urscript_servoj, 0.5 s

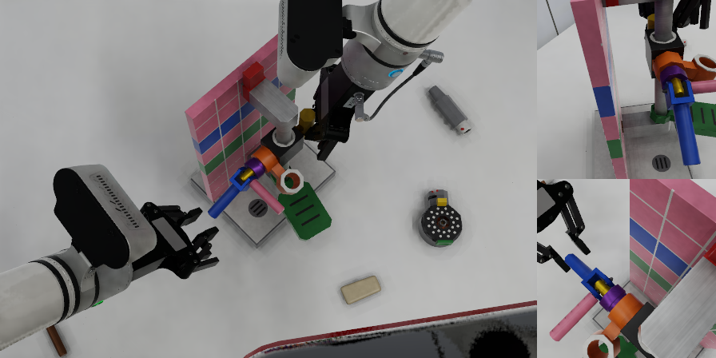R joints 70 92 -138 -54 91 64 -41, 405 -47 174, 5 29 -95, 98 -18 -1, 17. L joints -15 -85 136 95 -67 -23 35, 320 100 129, 40 -59 -70, -85 -52 -4, 22. Camera 100 55 831, 35 -6 -93, -16 -99 0
servoj([1.2167, 1.6033, -2.4132, -0.9358, 1.5852, 1.1216, -0.7133]) # right
rq_move(187) # right
servoj([-0.2587, -1.4847, 2.3762, 1.6497, -1.1646, -0.4038, 0.6156]) # left
rq_move(165) # left

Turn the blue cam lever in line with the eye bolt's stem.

servoj([1.2261, 1.5887, -2.4053, -0.9478, 1.5925, 1.1342, -0.7047]) # right
rq_move(255) # right
rq_move(161) # left
